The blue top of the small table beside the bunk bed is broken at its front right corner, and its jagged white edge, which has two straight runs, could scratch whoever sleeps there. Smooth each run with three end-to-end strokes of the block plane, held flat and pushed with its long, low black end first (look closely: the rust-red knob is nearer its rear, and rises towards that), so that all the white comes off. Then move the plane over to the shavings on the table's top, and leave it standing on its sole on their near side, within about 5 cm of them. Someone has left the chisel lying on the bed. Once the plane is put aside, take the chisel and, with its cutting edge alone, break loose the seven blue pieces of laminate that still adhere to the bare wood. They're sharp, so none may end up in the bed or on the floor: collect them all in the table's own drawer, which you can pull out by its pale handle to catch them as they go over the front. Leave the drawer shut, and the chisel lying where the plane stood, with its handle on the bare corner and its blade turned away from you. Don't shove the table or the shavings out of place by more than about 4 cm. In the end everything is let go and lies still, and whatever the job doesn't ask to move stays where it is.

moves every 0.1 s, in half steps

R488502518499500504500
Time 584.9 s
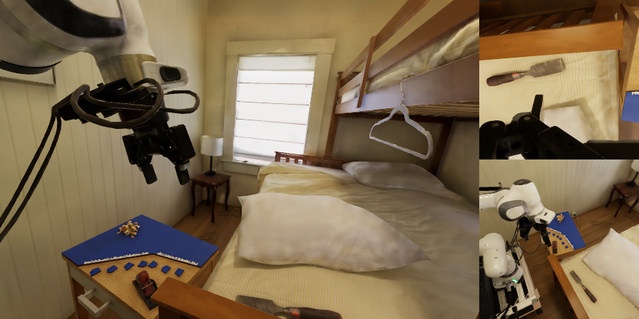C514 R469539336527596504414522545088e409475222

R476506535498500509500
R451510575496500517500
R432512611495502522500
R415512642493504529500
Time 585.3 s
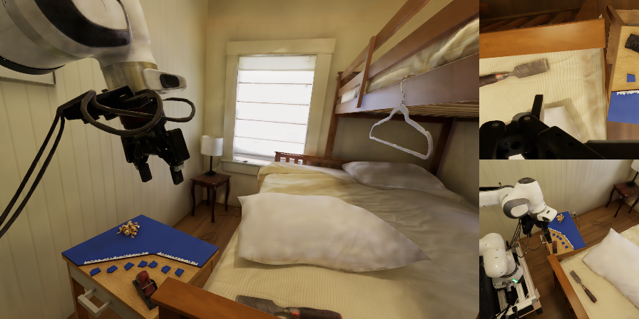C514 R464541342522598505412517544088e411472225

R407514660490504534500
R404516672489504536500
R405518675487504536500
R403520678487504536500
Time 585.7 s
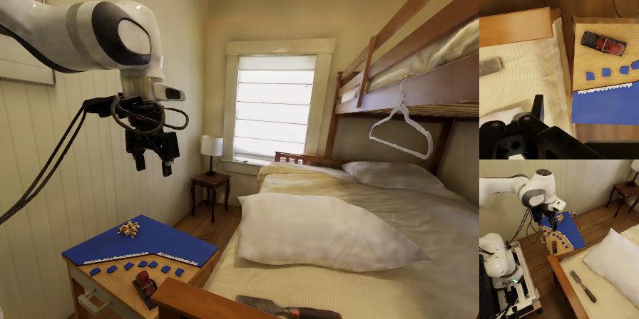C514 R448544364504600501410503544088e422458248

R402520678487504536500
R404518673489506536500
R405516669490506534500
R423510642493504529500
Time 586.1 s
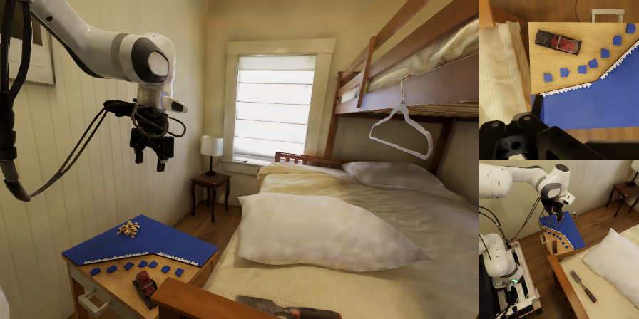C514 R435547386488599496411491545088e430453272

R437506615493504522500
R460498576496504516500
R475492546496504509500
R486486524497504505500
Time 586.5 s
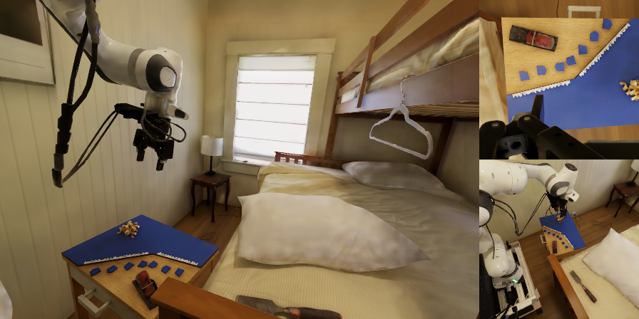C514 R430550397481598495412485546088e434454284

R488484511
R489484505
R489486505
R491488504
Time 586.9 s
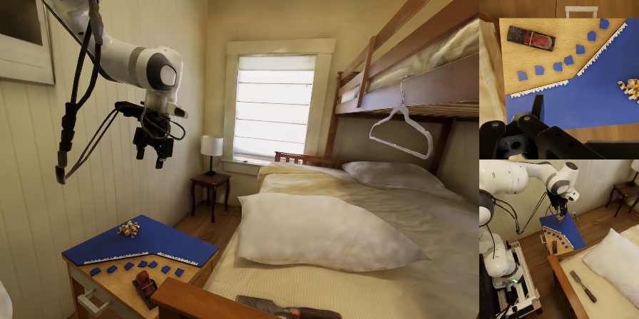C514 R429548398480598494413485546088e435454285

R495494503
hold
hold
hold
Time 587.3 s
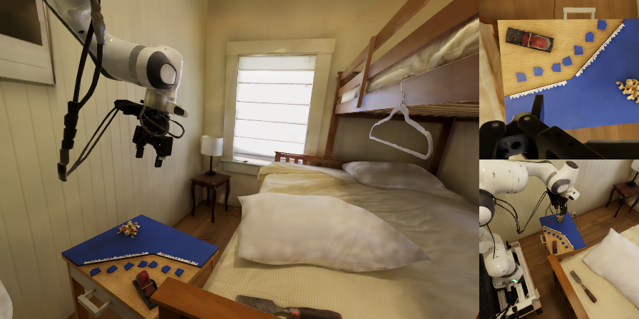C514 R428548398480598494413485547088e435454286

hold
hold
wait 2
R502520493499514498500
R503544487499528496500
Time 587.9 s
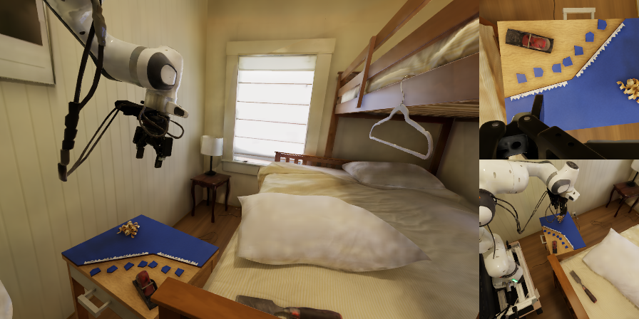C514 R428548398480598494415485550088e435454286

R505574478497548495500
R505600472498562492500
R506612466497570490500
R506614461497574490500
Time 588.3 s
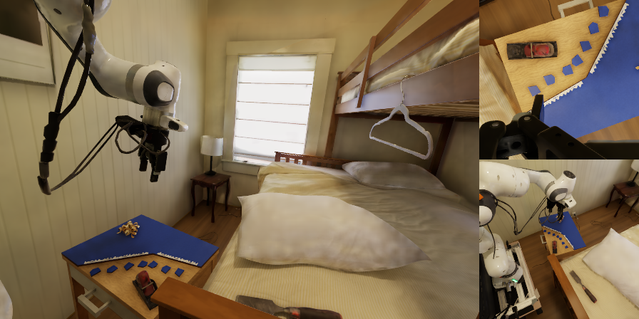C514 R428559397481598496429489570088e435454286

R508610459497576488500
R510606460497576488500
R511602462497576488500
R513602464497576488500
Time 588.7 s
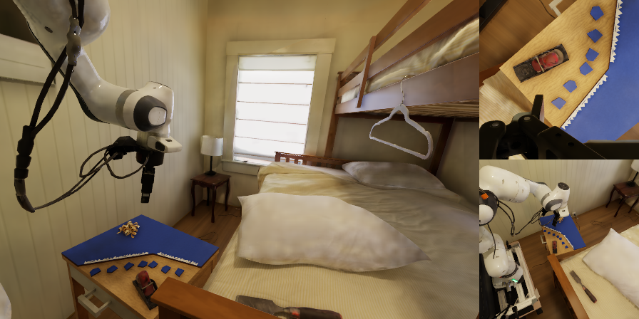C514 R428576392484599499466495594088e434454287

R515602463496576486500
R519602462496574486500
R519602462496574485500
R519604462496574485500
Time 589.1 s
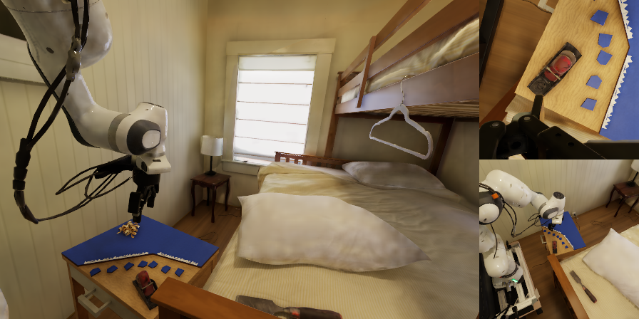C514 R428588388488599501499499600088e435455290

R517604463496574485500
R515606463496572486500
R513610464496572486500
R513612464497572488500
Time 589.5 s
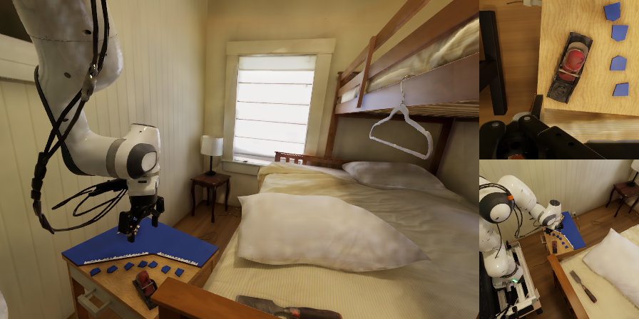C514 R430604383496600500542502591088e438458299

R512604466499564490500
R508596469500558492500
R502564477500536494500
R500536485501520496500
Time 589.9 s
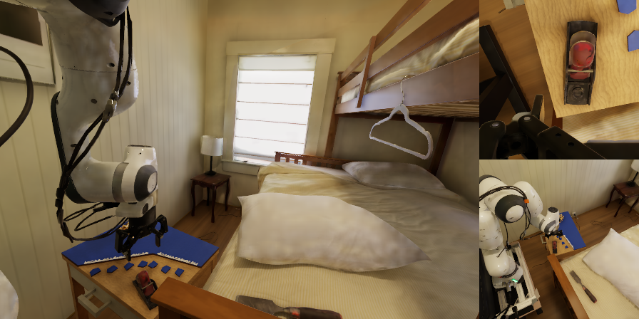C514 R432618379499600498566502575088e441462309

R498512492503506497500
hold
R502496499506498498500
R502496499506496498500
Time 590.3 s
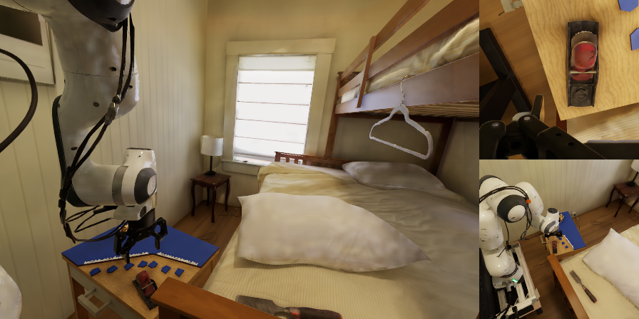C514 R431619379499600498568502573088e441463310

R503498497
R502498493
R501500489
R499498490
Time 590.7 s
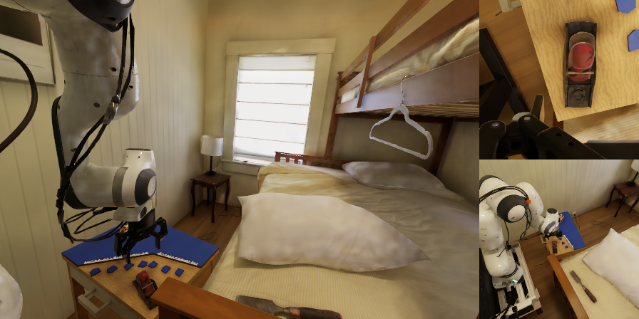C514 R432619379500600500567501574088e441463310

R500496494
R501494498
R502494499
R502496499
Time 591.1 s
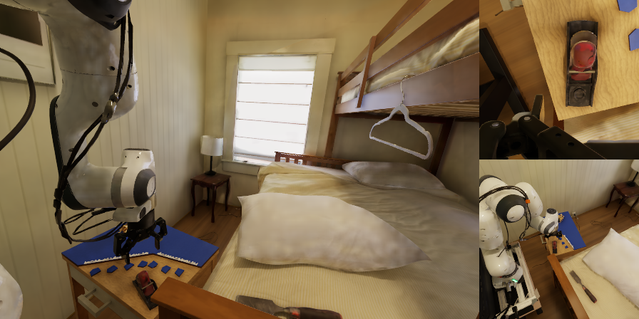C514 R432619379500600500567500575088e441462310

hold
hold
hold
hold
R501524502
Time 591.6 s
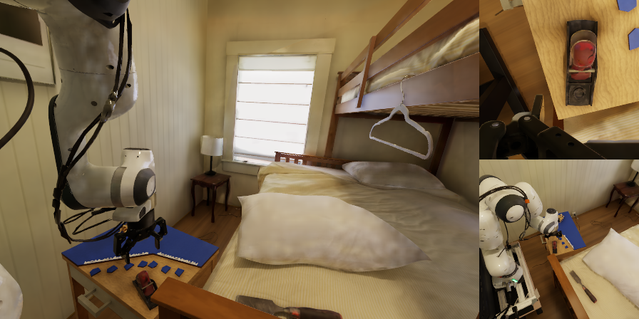C514 R432618379500600500567500575088e441462310

R503548503
R503582505
R502614508
R500624508
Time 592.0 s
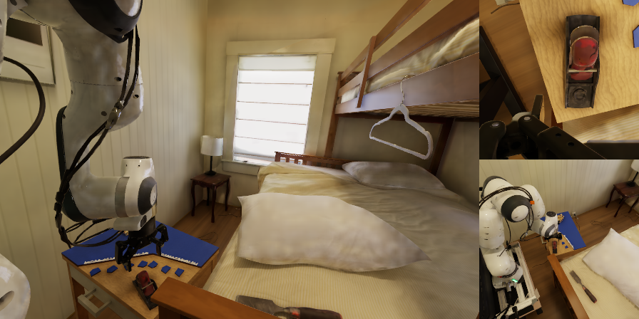C514 R433626377501600501567499575088e441466315

R498624515
R497612519e483584602
R498602523e478578590
R495590522
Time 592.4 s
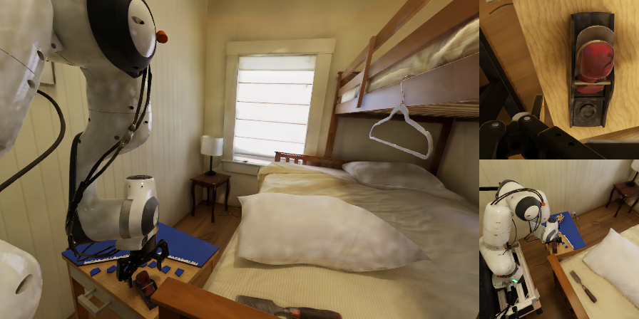C514 R433639377500600500568500574088e440475327

R497584521
R501564518
R503546518
R504532515
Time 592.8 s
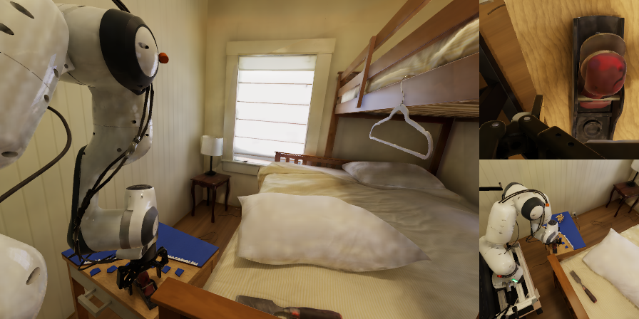C514 R433646377500600500568500574088e438480333

R502522516
R502518514
R501518512
R501518510
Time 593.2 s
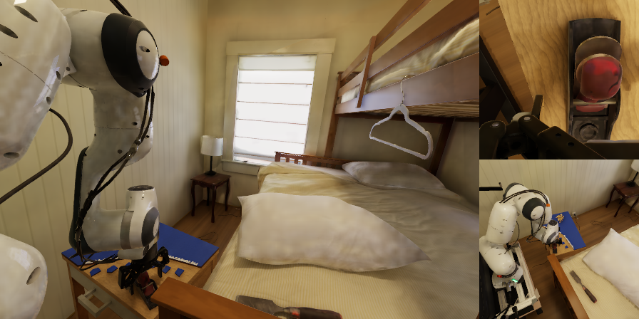C514 R433647379500600500567500574088e438481334

R500516506
R499510504
R501504502
hold
